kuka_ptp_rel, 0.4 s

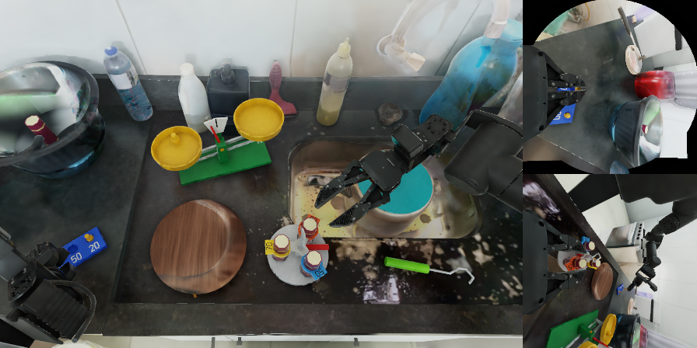R joints -62 -39 70 -86 -40 0 76, 389 32 105, -46 77 -44, 85 52 3, 41. L joints 47 46 47 -130 96 28 63, 325 599 67, 51 60 -62, 75 -66 -1, 9. Camera 140 162 691, 50 -1 -87, -1 -100 0

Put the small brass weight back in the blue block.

R: GRIP(42.0)
L: PTP_REL {A1 -0.10, A2 -0.46, A3 -1.65, A4 0.57, A5 -1.96, A6 -0.96, A7 -1.65}
L: GRIP(0.0)
